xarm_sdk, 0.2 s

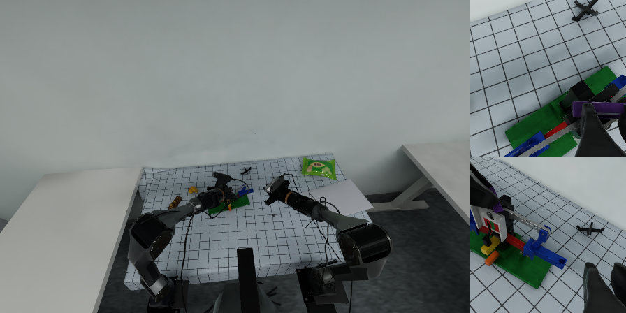R 352 -143 227, 71 49 -50, 63 -77 13, 15. L 384 51 176, 62 -24 -75, -38 -92 -3, 23. Camera -113 7 984, 66 -1 -75, -5 -100 -3
right.set_servo_cartesian([352.0, -143.0, 226.8, 165.5, -58.9, 51.6])
right.set_gripper_position(125)
left.set_servo_cartesian([383.5, 51.0, 176.4, -178.0, -41.7, -23.9])
left.set_gripper_position(198)

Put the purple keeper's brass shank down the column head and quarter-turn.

right.set_servo_cartesian([352.3, -143.0, 227.0, 165.5, -58.9, 51.6])
right.set_gripper_position(128)
left.set_servo_cartesian([383.3, 49.9, 177.4, -179.5, -41.5, -13.8])
left.set_gripper_position(0)
